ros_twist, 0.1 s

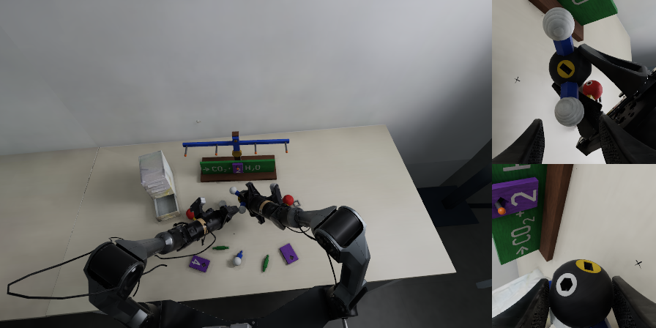R 364 -39 83, 63 48 -60, -59 -21 -78, 49. L 300 17 114, 52 -69 -50, 4 -56 83, 43. Camera -87 -25 983, 56 -3 -83, -9 -100 -3

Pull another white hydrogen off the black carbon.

right_twist: {linear: {x: 0.001, y: 0.003, z: 0.003}, angular: {x: -0.01, y: 0.00, z: 0.02}}
right_gripper: {position: 0.005}
left_twist: {linear: {x: 0.000, y: 0.000, z: 0.000}, angular: {x: 0.00, y: 0.00, z: 0.00}}
left_gripper: {position: 0.044}
